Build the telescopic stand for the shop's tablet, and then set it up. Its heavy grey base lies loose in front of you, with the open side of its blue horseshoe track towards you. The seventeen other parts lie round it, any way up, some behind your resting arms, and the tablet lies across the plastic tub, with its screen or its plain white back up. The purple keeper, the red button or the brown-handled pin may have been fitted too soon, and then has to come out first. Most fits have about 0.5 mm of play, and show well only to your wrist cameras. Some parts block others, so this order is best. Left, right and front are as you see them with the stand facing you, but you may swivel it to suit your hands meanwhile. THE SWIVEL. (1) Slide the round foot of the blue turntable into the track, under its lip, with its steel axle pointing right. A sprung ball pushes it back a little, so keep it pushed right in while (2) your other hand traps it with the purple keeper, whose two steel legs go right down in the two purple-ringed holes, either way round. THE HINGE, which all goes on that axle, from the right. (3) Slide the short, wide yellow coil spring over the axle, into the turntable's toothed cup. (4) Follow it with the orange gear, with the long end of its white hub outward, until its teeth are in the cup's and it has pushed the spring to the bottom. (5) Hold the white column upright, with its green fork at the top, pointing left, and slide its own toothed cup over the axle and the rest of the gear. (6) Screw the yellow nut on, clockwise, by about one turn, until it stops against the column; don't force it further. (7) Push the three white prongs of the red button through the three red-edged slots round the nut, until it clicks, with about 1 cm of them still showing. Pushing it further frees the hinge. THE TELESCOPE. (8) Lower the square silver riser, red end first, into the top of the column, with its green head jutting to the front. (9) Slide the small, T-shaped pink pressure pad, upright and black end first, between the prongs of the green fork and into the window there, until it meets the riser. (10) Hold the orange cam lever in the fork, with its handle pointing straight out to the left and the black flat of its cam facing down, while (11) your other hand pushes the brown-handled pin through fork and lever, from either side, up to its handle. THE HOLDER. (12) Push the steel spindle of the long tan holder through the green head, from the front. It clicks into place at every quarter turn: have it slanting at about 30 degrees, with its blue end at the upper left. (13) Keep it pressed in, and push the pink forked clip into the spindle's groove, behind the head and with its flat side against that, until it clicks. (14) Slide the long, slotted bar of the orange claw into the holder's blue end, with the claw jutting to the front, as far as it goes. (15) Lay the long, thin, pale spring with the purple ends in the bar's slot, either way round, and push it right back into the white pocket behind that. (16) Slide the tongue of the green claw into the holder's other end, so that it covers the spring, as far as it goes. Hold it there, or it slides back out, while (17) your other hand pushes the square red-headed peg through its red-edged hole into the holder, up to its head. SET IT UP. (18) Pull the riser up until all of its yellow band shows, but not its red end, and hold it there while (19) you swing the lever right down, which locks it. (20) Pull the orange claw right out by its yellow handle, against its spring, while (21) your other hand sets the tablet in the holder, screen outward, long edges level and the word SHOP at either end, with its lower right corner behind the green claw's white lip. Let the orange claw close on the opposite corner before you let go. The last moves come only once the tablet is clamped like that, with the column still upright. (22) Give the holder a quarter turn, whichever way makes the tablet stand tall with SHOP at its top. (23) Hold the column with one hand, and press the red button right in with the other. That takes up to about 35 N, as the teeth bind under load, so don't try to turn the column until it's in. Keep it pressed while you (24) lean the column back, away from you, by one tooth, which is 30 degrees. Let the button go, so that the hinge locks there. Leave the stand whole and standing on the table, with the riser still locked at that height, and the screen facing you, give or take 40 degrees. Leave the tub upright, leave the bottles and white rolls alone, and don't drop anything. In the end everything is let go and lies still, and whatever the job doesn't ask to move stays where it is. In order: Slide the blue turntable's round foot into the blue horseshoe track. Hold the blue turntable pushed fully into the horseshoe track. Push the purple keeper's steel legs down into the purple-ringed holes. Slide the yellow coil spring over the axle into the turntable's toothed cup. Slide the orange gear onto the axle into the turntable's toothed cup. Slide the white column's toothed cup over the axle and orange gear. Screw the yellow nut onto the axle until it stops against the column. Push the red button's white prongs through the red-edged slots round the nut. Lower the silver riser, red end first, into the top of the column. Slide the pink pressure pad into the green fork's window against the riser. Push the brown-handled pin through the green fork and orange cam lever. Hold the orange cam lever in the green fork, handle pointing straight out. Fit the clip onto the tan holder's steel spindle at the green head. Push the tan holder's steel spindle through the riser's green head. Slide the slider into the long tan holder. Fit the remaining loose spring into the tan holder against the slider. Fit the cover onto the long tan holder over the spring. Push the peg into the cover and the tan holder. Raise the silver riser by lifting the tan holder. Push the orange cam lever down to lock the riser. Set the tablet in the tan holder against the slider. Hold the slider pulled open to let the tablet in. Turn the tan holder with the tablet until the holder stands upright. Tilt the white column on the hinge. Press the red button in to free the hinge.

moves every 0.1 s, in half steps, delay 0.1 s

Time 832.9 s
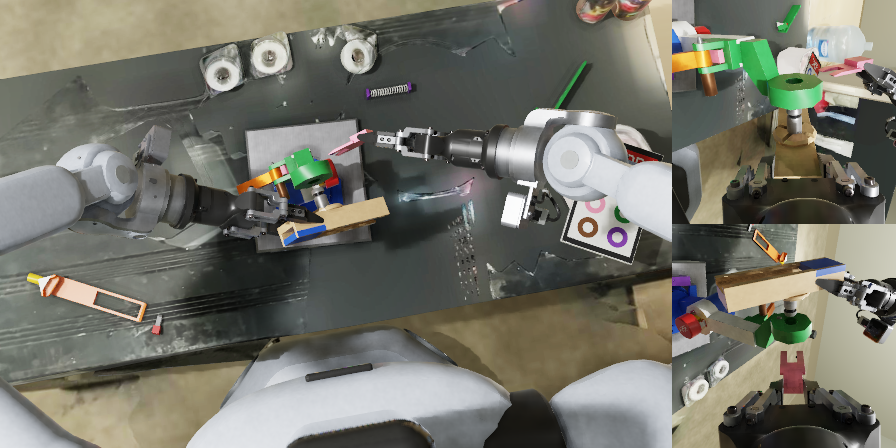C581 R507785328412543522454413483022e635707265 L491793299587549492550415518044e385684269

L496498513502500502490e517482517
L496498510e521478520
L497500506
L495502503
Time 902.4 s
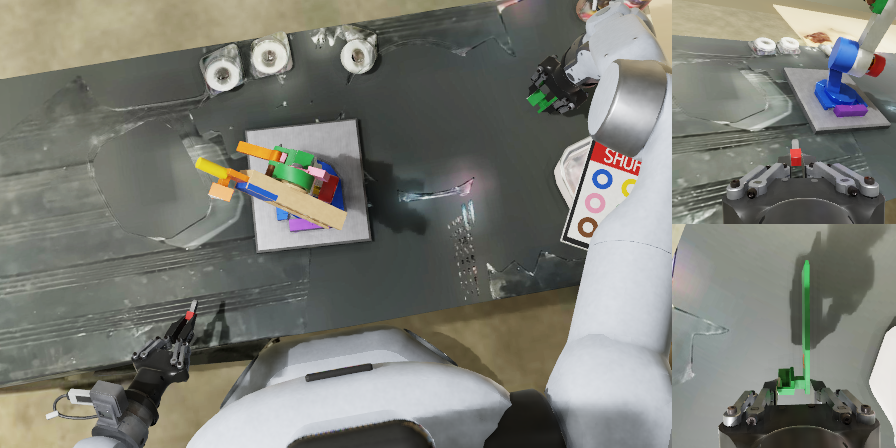C581 R584861364485599500561510422033e583714313 L442851273534557574593468482011e401739159

R491482517498524512490 L556444518500502478490
R494488513501516508490 L534462512500502486490
R494490509501516506490 L534464512500502488490
R489486506499520508490 L544458514499502482490
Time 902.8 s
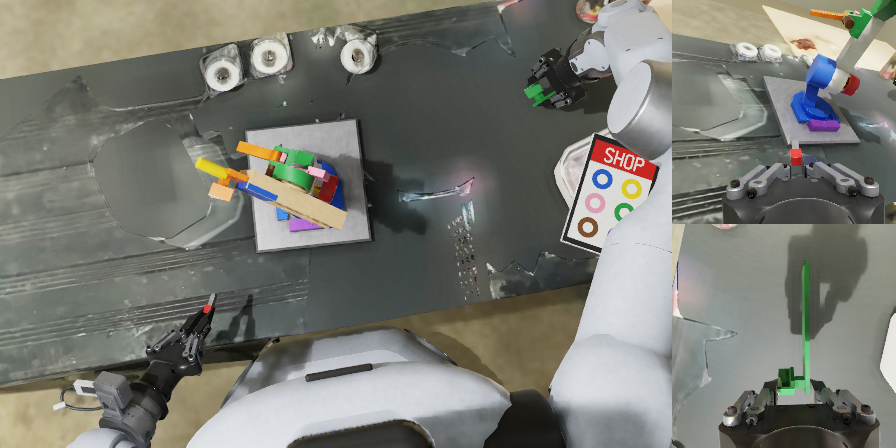C581 R583859366479598502550512415033e587713311 L449844275541554574589458481011e400738159

R484482509498522512490e533494487 L558446518500502478490
R492488509499514508490e531500487 L534464512500502486490e507502495
R491490505501516508490 L538462513500502486490
R483488503500522510490 L546456514499500482490
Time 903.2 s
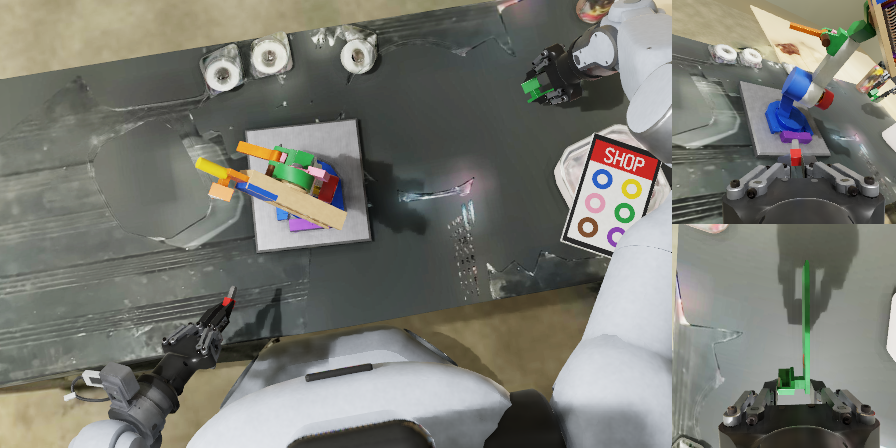C581 R580856368473596504537514408033e592712309 L459836277549549572582447481011e400738159

R482484501498524512490 L558446518500502478490
R488490500499514506490 L537466510498502486490
R488490500499514506490 L536464512500502486490
R482490497498520510490 L548456514499502482490
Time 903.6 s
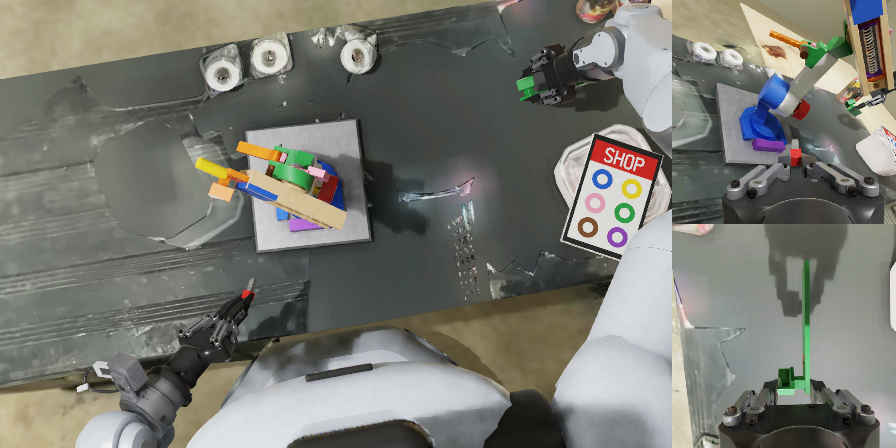C581 R577854368468595507524515404033e596711308 L467829279555544571575437481011e402740159

R483488495498524512490e534494481 L560446518500502478490
R487492496499514508490e527498484 L540462513501500484490
R485492495499514508490 L538464513499500484490
R481494491498520510490 L548458514497502481490
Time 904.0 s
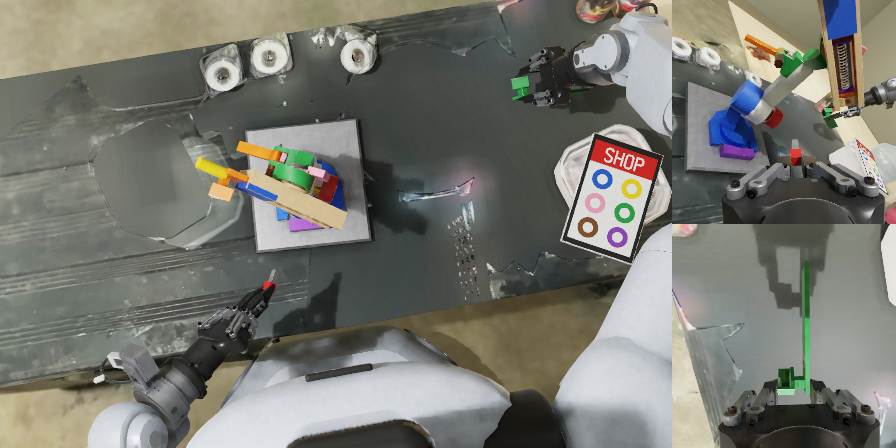C581 R574853367464593511510515402033e600709305 L476821282560537571566427482011e403742159

R482492489498524512490 L559444520500502478490
R487494494499514508490 L538462513501502484490
R483492493499516508490 L538464515500502486490
R481490493500524510490 L547460520499502484490
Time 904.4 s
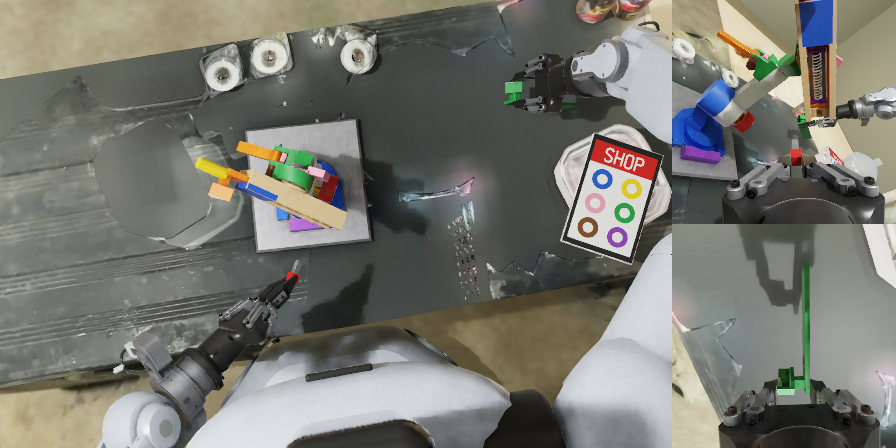C581 R571852365460591514498515401033e604709303 L484814285565531570558420482011e405745160

R482492489498522512490 L549456521501500484490
R476492484498526514490 L535472532502500490490e527532511
R472492485497534516490 L529486545499500494490
R468494474497536518490 L514492537
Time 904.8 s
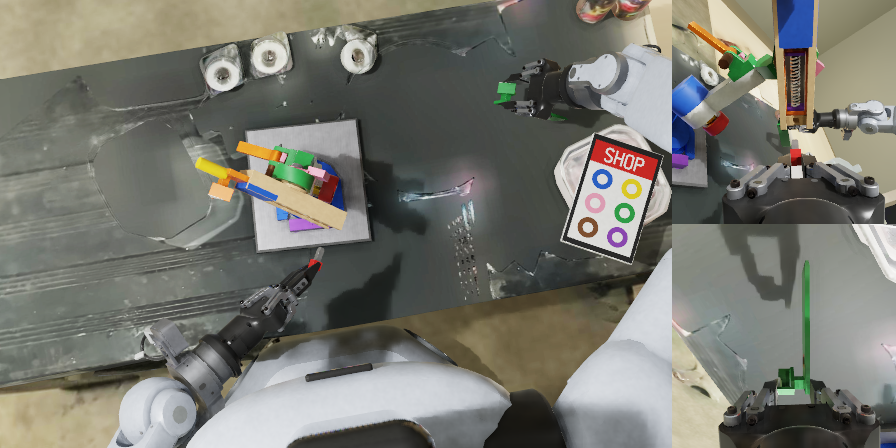C581 R566850363456586523474512404033e609707300 L493808291568526569550415482011e409750162

R466494476497534518490 L504496513
R468494472495534517490
R470494475497536518490
R470494473497536518490
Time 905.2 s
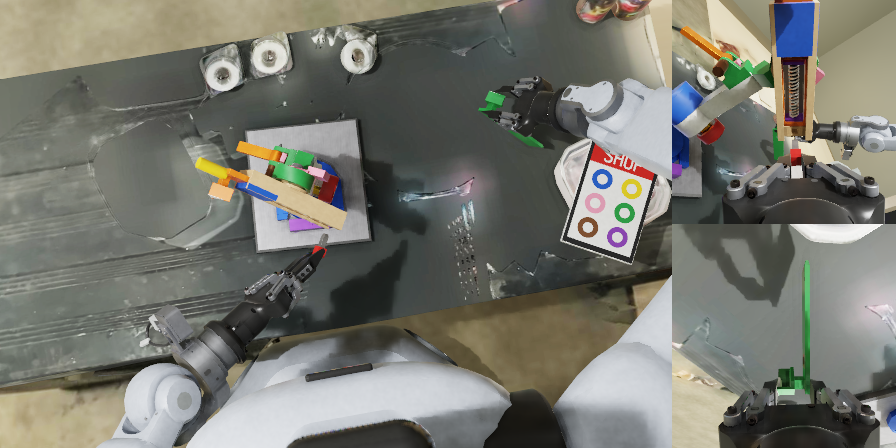C581 R560848359453581534449507414033e614708295 L493807293568525569550415482011e411752164

R469496468497534518490
R471496471497534518490
R471496471497534520490
R473494471495536517490
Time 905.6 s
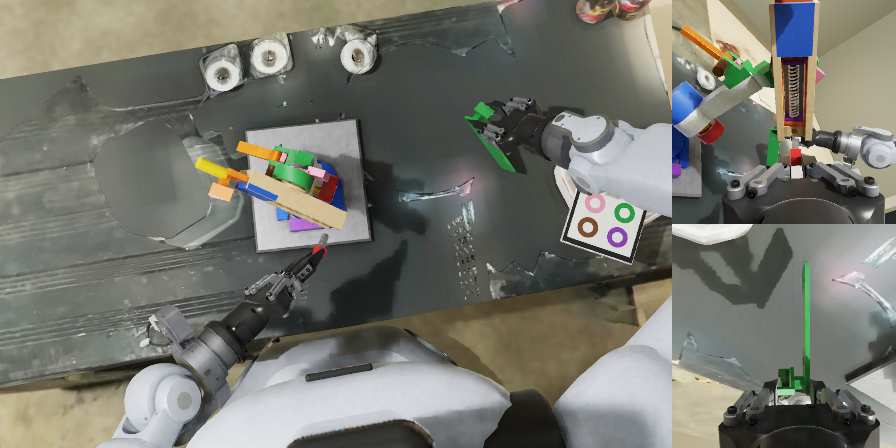C581 R556848355453577544431499428033e618710291 L493807293568525569550415482011e411752164

R475494469495536517490
R481494481498520512490e513512482
R487498482490514509490
R490494486488518508490
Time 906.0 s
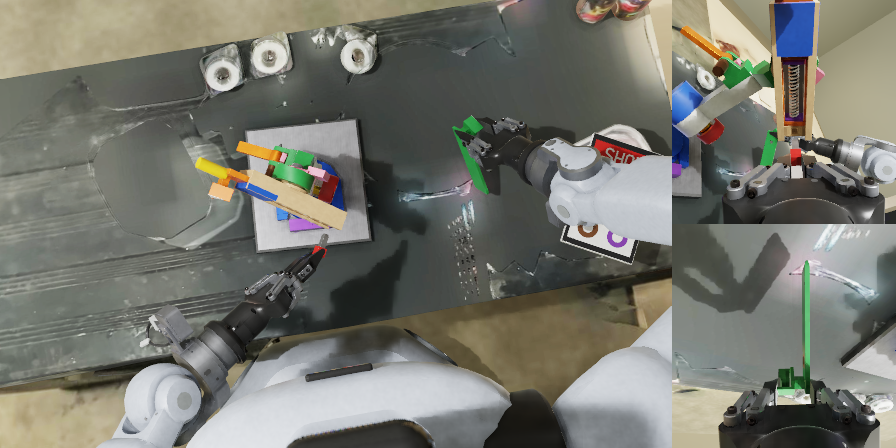C581 R552847350455574550418488445033e620712287 L493807293568525569550415482011e411752164

R484492485488518508490
R492498488493510505490
R495498493495510505490
R497498491493512505490
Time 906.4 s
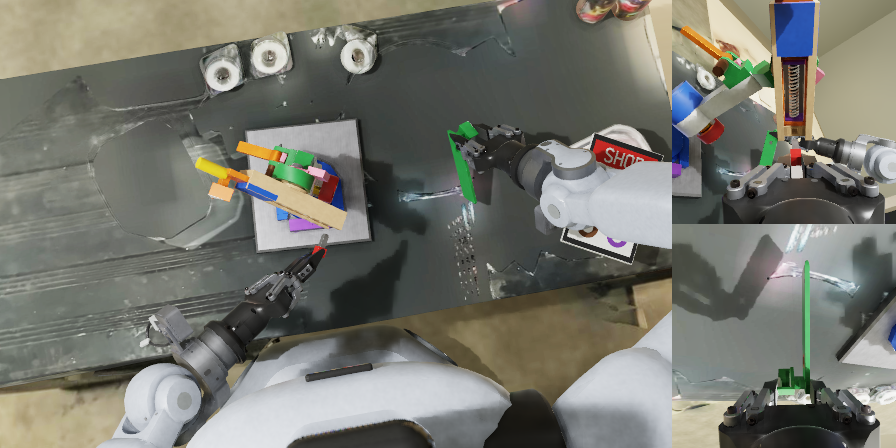C581 R549846347457575550414482453033e621712286 L493807293568525569550415482011e411752164

R492496488491512507490
R492496488491514507490
R494496489493514505490
R497498491495506503490
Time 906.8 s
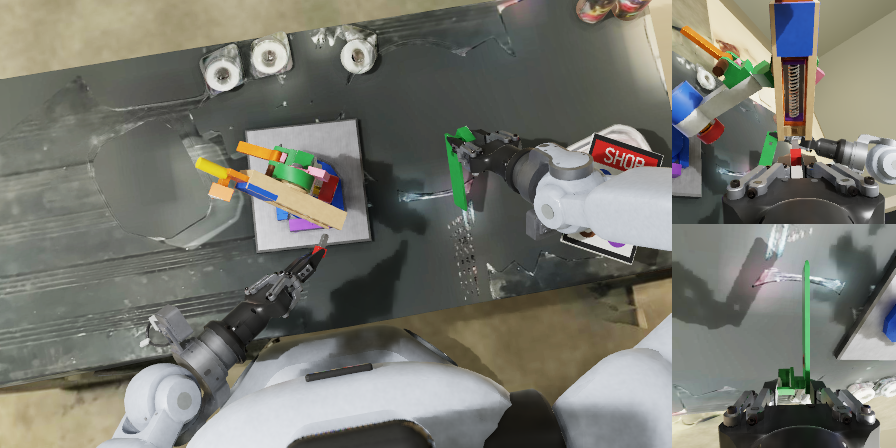C581 R548846345458576549411476462033e622712286 L493807293568525569550415482011e411752164

hold
R504498503
R503498505
R503500505
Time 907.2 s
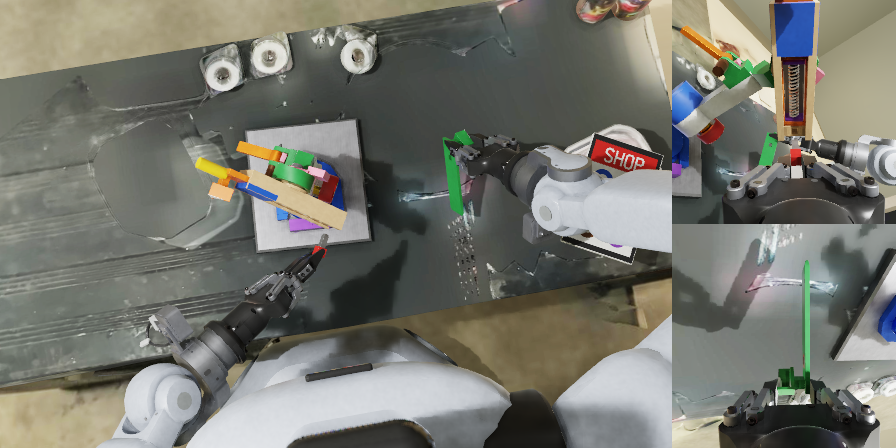C581 R547846344458577548411474464033e622712285 L493807293568525569550415482011e411752164

R503500505
R504498503
R504498503
R504498503
R504498503
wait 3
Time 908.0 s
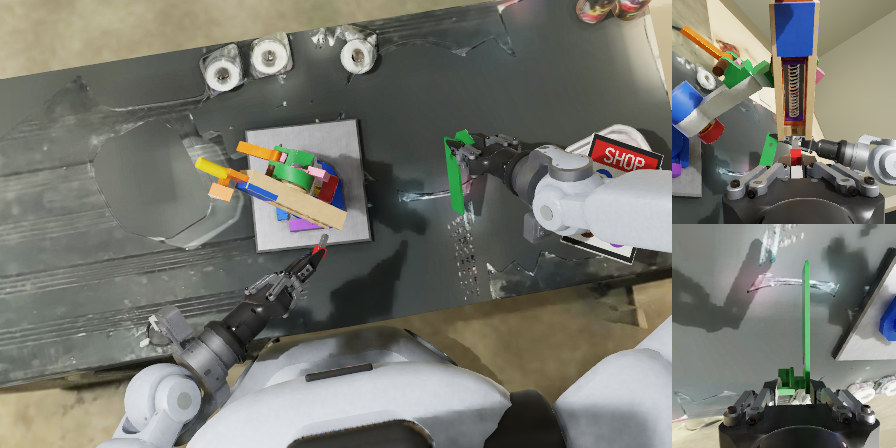C581 R548846344458577548410474464033e622712285 L493807293568525569550415482011e411752164

hold
R492498488493514505490
R486496477484526511490
R475494465479528515490
R481494466479530515490
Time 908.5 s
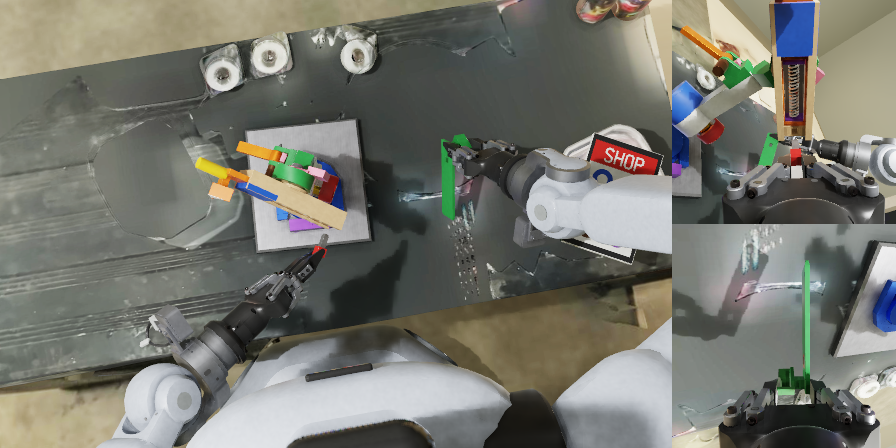C581 R546845342460578548408467477033e623713284 L493807293568525569550415482011e411752164

R480494464479530515490
R482494464479530515490
R482492464479530515490
R484492465480530513490
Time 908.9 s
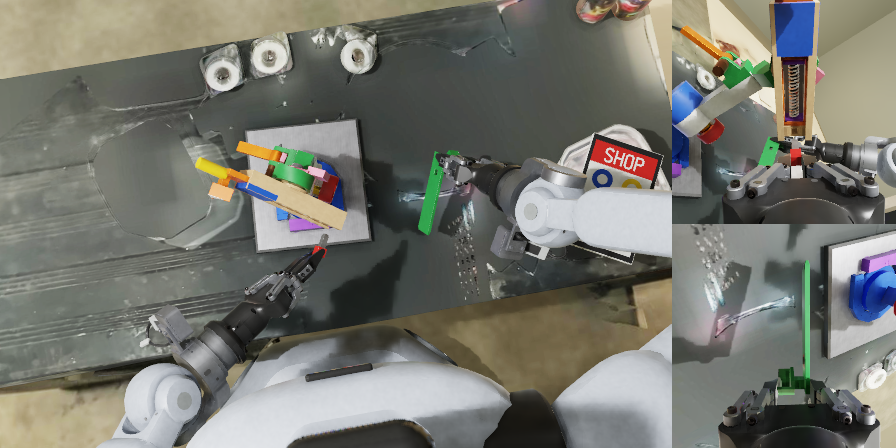C581 R542844334462582544411455507033e624713282 L493807293568525569550415482011e411752164

R484492465480528513490
R484492465479528515490
R488494463479530515490
R488494463480530513490
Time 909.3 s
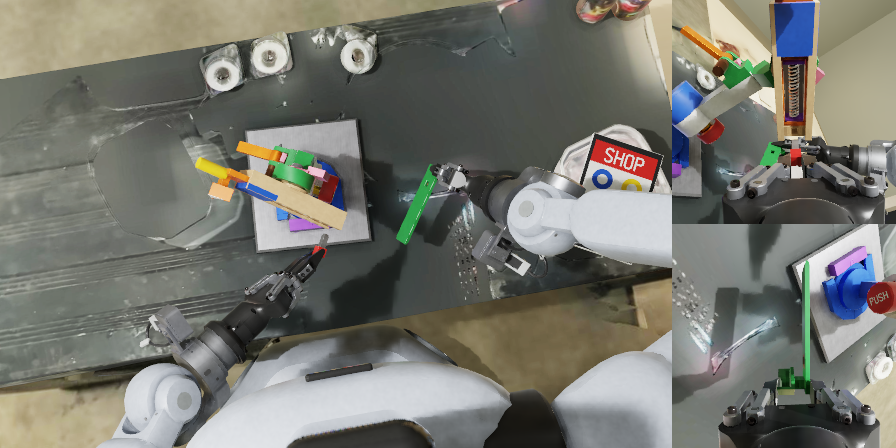C581 R540842328463584540419450530033e626713279 L493807293568525569550415482011e411752164

R488494463480530513490
R488492463479530515490
R490492462479530515490
R490492464479530515490
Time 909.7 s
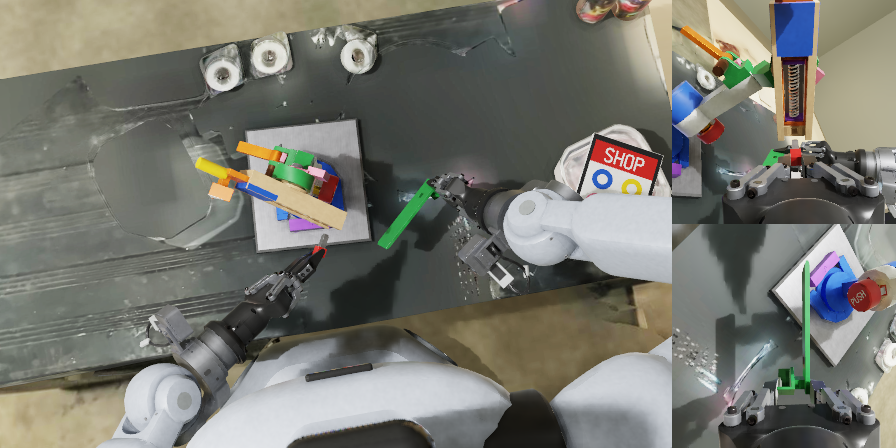C581 R538841321463586535433449554033e628714276 L493807293568525569550415482011e411752164

R488494463480530513490
R490494464480530513490e512510476
R488492461479530515490e513508472
R492492464479530515490
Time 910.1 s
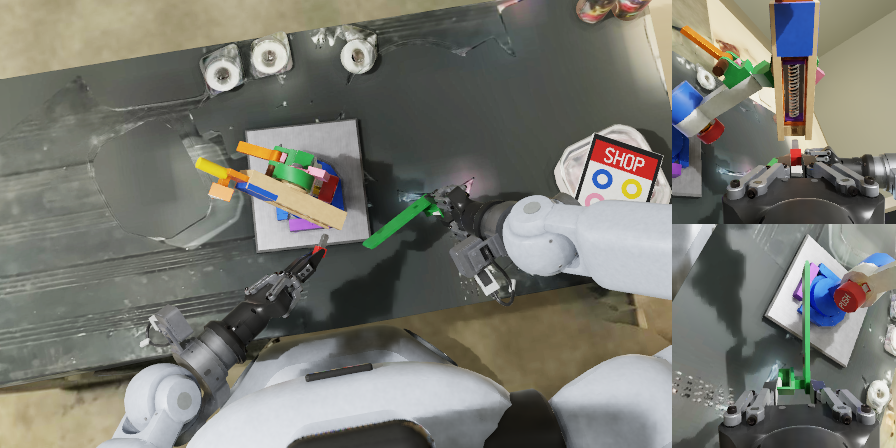C581 R536839313462587530456454577033e630715272 L493807293568525569550415482011e411752164

R490492464480528513490
R492492464480530513490
R490492462479530515490
R492494462479530515490
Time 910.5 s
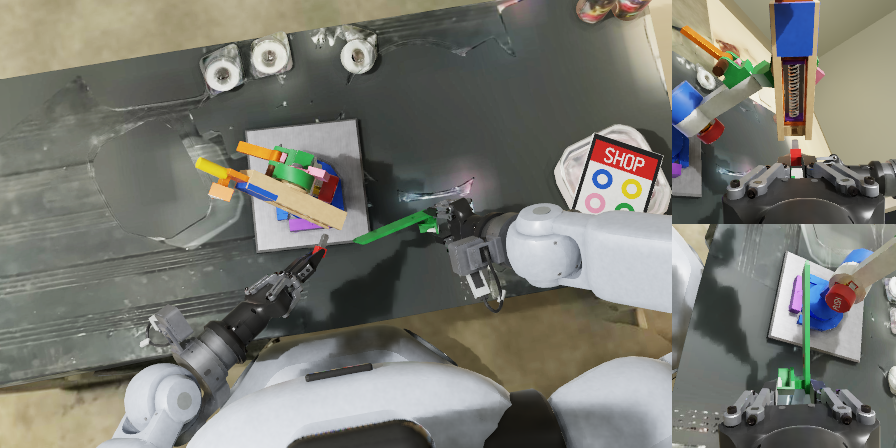C581 R534837306459587526479463591033e632715268 L493807293568525569550415482011e411752164

R492494462480530513490
R490492462480530513490
R490492462480530513490
R490492464479528515490
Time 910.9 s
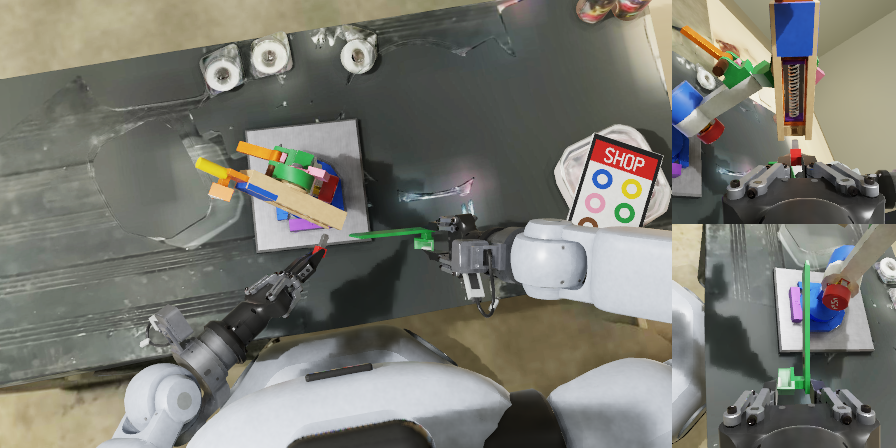C581 R532836300456587523503476597033e633714265 L493807293568525569550415482011e411752164

R488492463479528515490
R490492464480530513490
R487490459482528513490
R486488461484522511490
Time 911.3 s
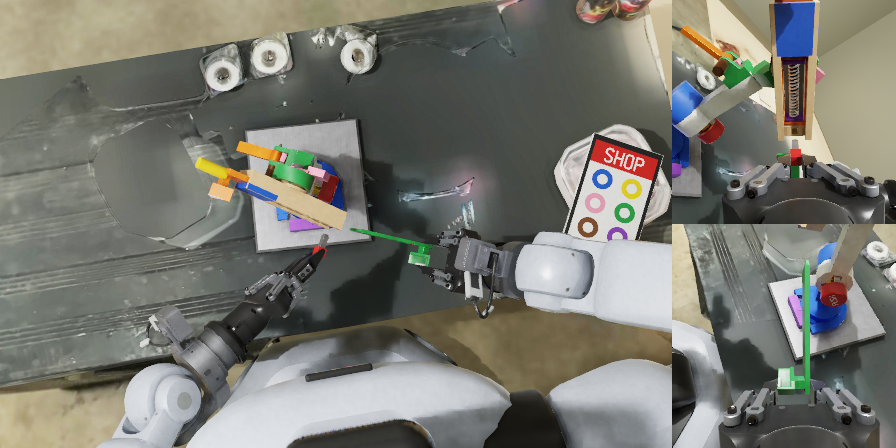C581 R530834294452585521523490597033e635714262 L493807293568525569550415482011e411752164

R491492470489514506490
R486490487495506503490
R483490493
R482490497498502502490
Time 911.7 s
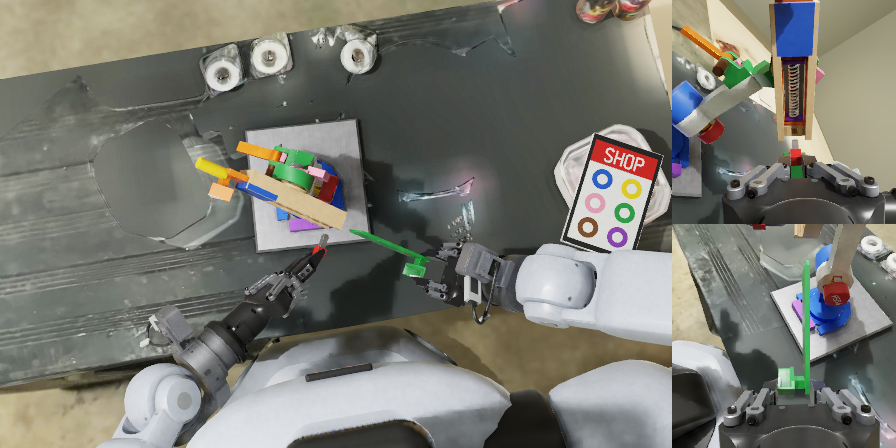C581 R528832290450585520532497595033e635713261 L493807293568525569550415482011e411752164

R482490497
R482490499
R482490499
R482490497
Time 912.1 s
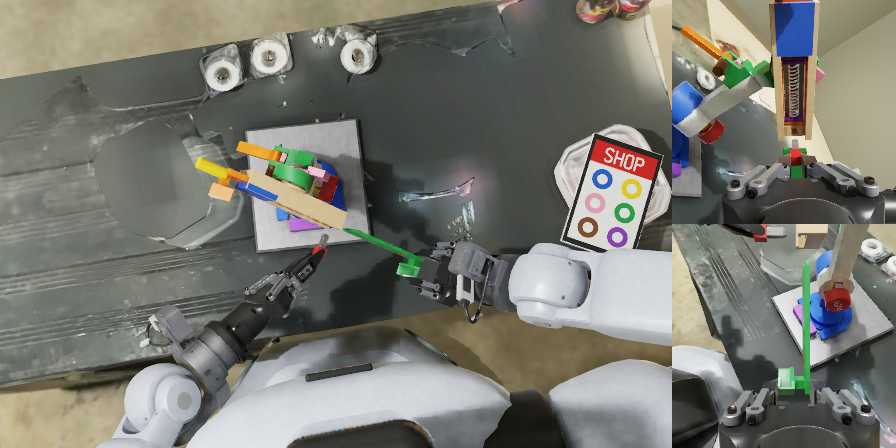C581 R525830289450585520533498594033e635714261 L493807293568525569550415482011e411752164

R488492498498502502490
R492496499
R496498499
hold
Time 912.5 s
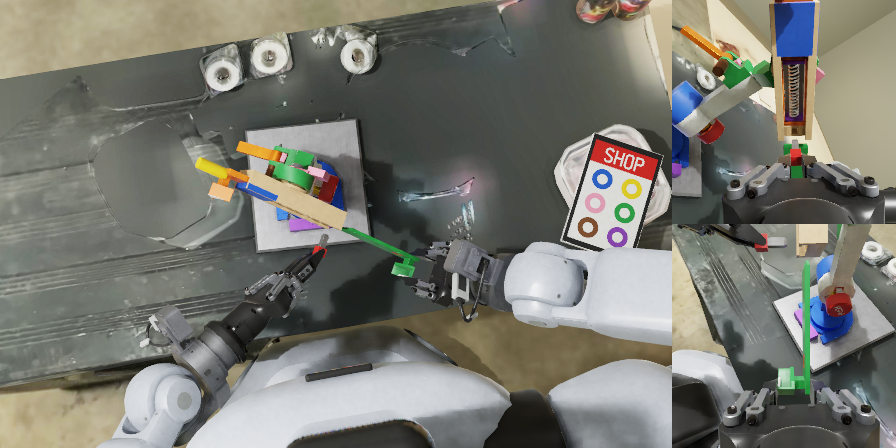C581 R524829289450584519534499594033e635714262 L493807293568525569550415482011e411752164

R496500497
hold
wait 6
R494498501
R489494502
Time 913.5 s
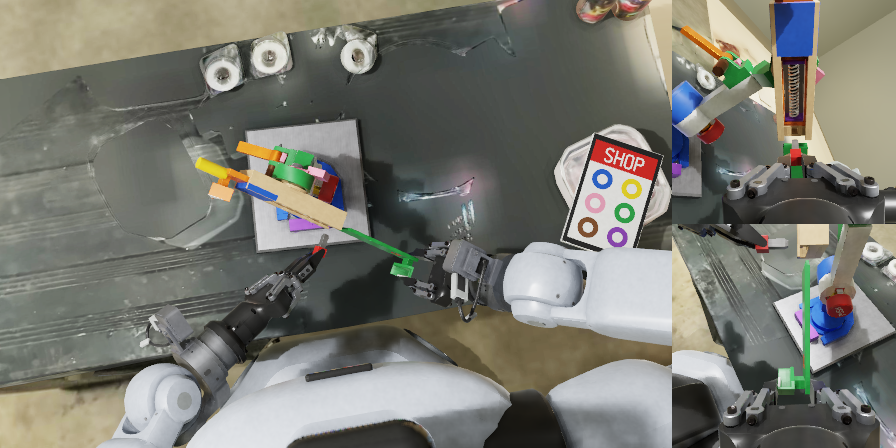C581 R523829289450584519534499594033e634715262 L493807293568525569550415482011e411752164

R487492504
R489492506
R491494505
R493494505
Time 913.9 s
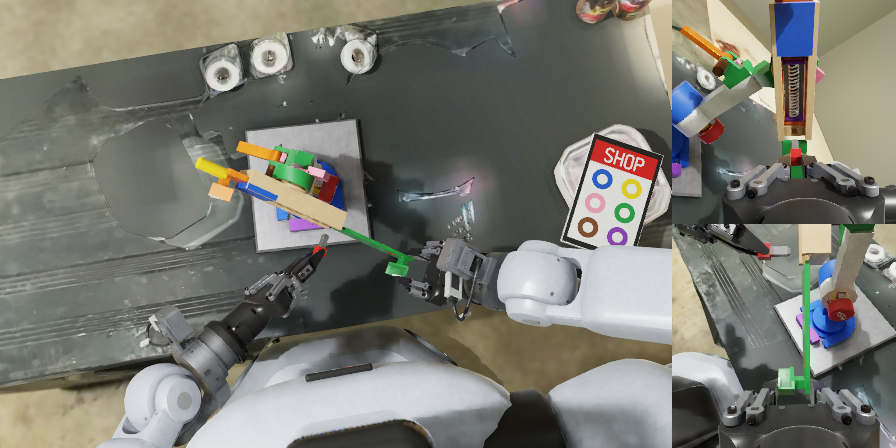C581 R521828290450584519534499594033e634716263 L493807293568525569550415482011e411752164

R493494503
R493494505
R491494505
R491494505
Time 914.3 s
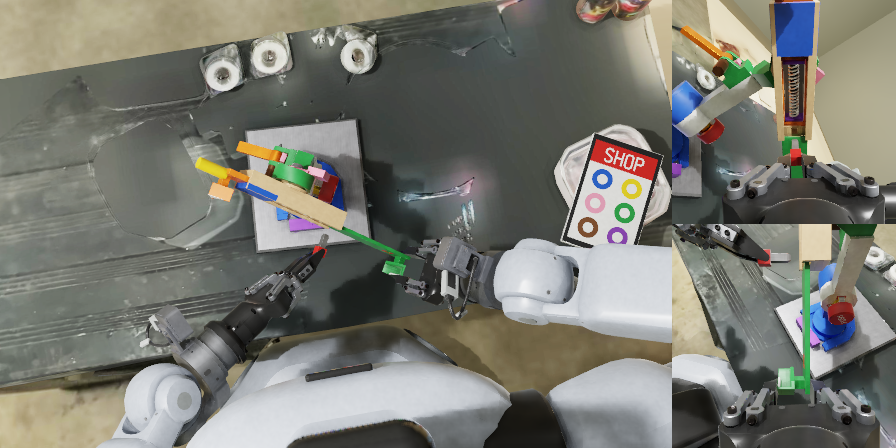C581 R520827290450585519534499594033e633716263 L493807293568525569550415482011e411752164

R491492505
R491492505
R493494505e496496513
R497498504e496496511
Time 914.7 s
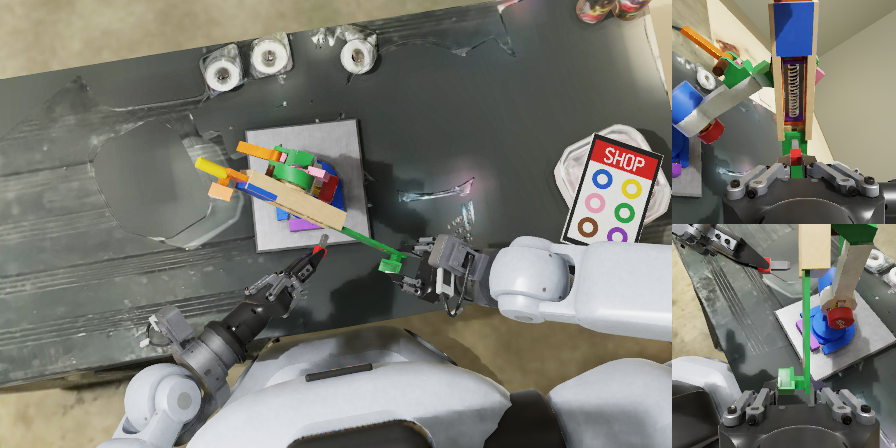C581 R518826291450584519534499594033e633716264 L493807293568525569550415482011e411752164

hold
hold
hold
R493494503
R487490506500500498490
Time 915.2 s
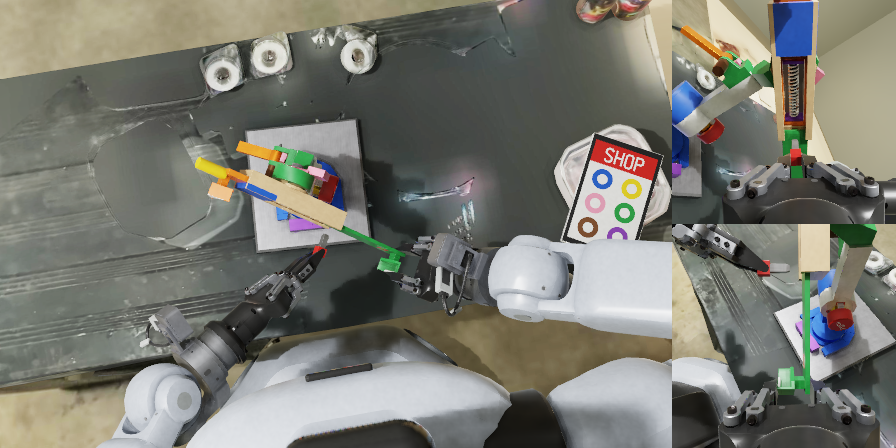C581 R518826291450584519534499594033e633716266 L493807293568525569550415482011e411752164

R481486507
R478484508502500498490
R474480510
R466476510
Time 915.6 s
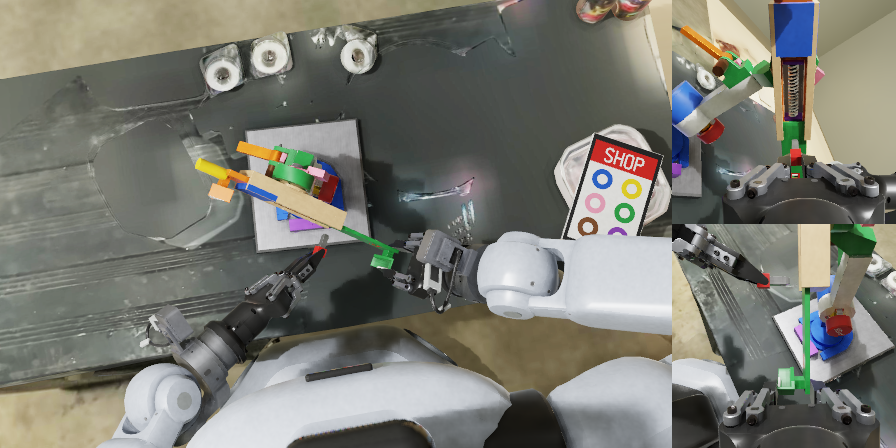C581 R515824292452585520534498594033e631718268 L493807293568525569550415482011e411752164

R457470515
R455468517e477506541
R452466518e473502548
R457470515
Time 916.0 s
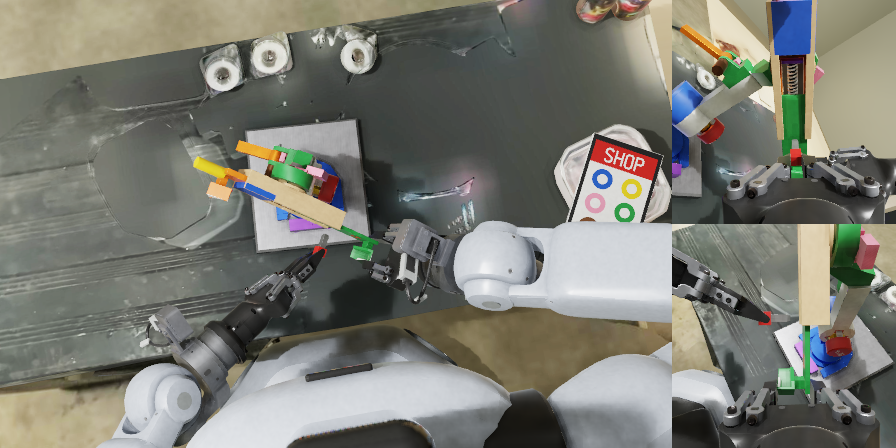C581 R507818295451585520535498594033e627721274 L493807293568525569550415482011e411752164

R457470515
R455468517
R470478511e478494533
R489490504e490486521
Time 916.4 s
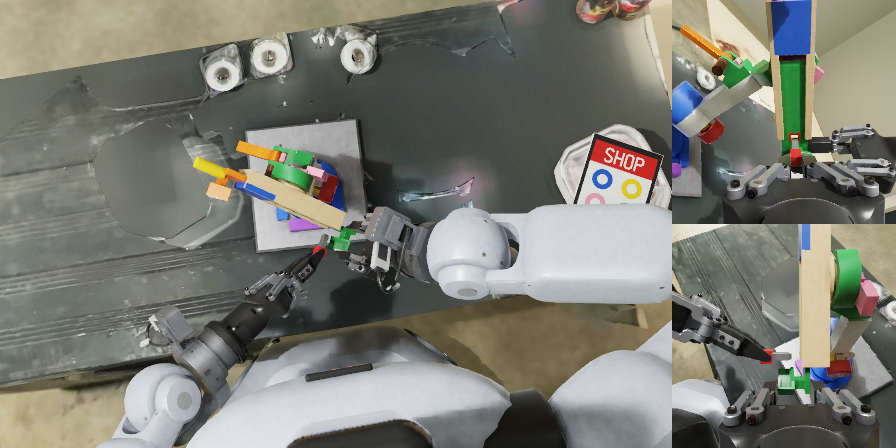C581 R498812298451585520535498594033e622722281 L493807293568525569550415482011e411752164

R500498500
hold
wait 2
L501498506
L504498513502500498490
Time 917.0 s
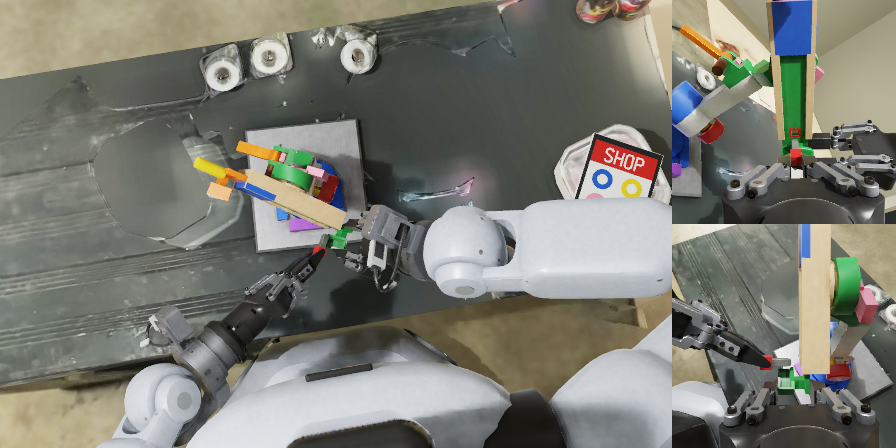C581 R498812298452585520534498594033e621721283 L493807293568525569550415482011e411753164

L505496517
L505498517500500498490
L504498515
L502500511
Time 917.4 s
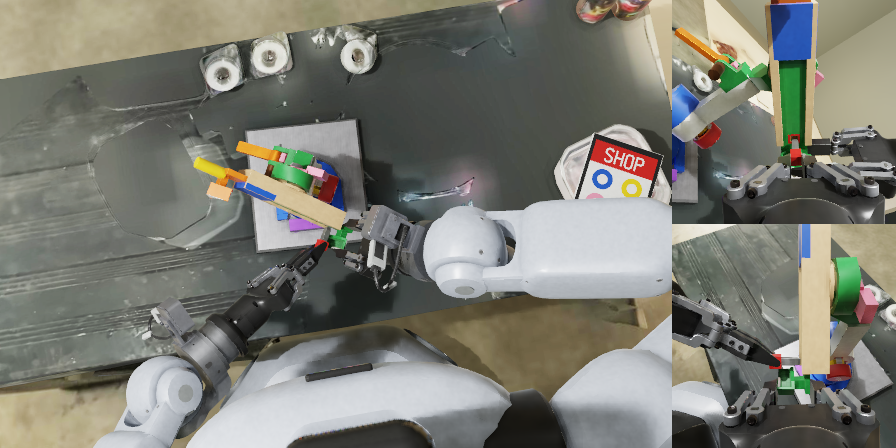C581 R498812298452585520534498594033e621721283 L494807296568524569549415481011e411754166

L503500509
L504500511
L506500513
L506500515
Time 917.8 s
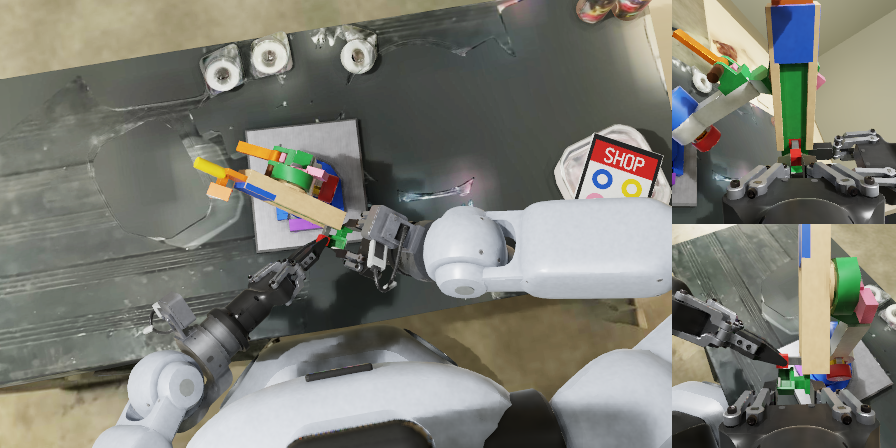C581 R498812298452585520534498594033e621721283 L495807298568524569549415481011e412756167

L506500515
L506500515
L506498515
L506498515
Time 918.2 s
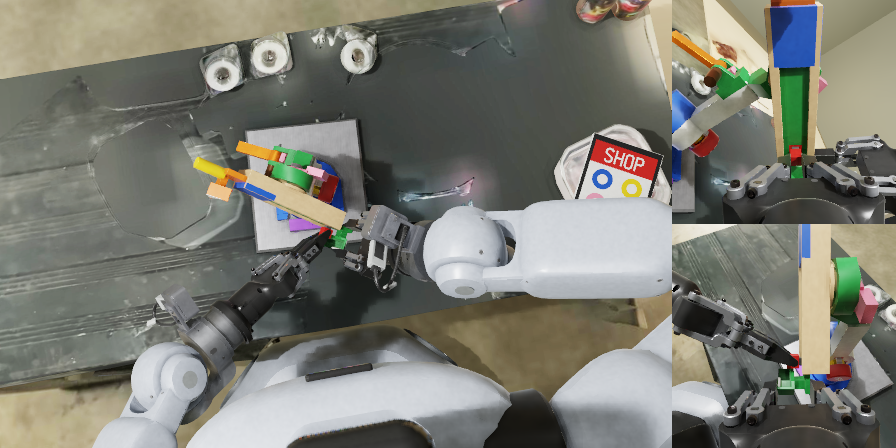C581 R498812298452585520534498594033e621721283 L496807300568524569549415481011e413758169

L504500511
L501500504
hold
hold
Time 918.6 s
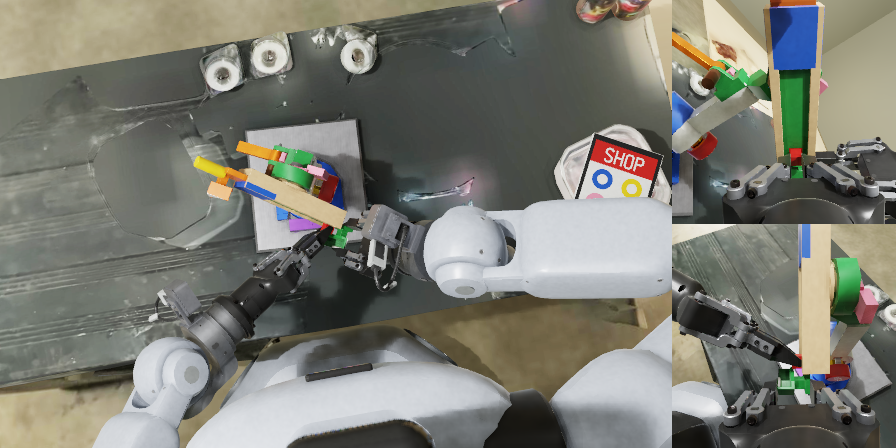C581 R498812298452585520534497594033e621721283 L496807301568524569549415481011e413759170

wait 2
L502500502500500498514
L502500502500500498511
L500500502500500500509
L500496502
L499496504
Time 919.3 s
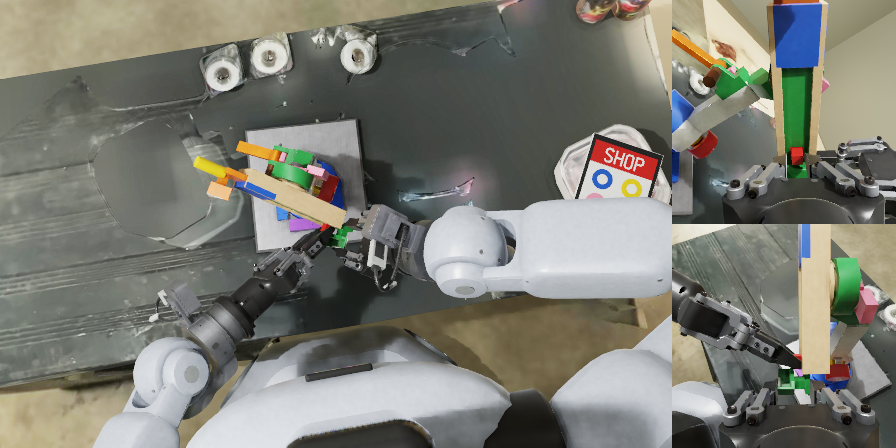C581 R498812298452585520534497594033e621721282 L496807301569524569548414481020e413758169

L499496504
L488492488
L474488471
R511500508502490500490 L466488462
R522502514502478500490e508444514 L466490460
R531502520500474498490e509432516 L480492476
